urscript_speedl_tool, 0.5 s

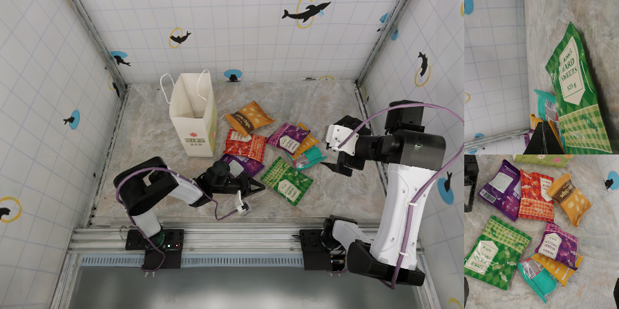R 240 594 355, -52 69 50, 26 -42 87, 96. L 76 849 339, 95 31 6, -31 95 -1, 0. Camera 943, -3 87 49, 100 3 0

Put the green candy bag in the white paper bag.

speedl(in_tool([0.000, 0.000, 0.000, 0.00, 0.00, 0.00]), a=5) # right
rq_move(0) # right
speedl(in_tool([-0.021, 0.045, 0.029, -0.03, -0.45, -0.16]), a=5) # left
rq_move(138) # left
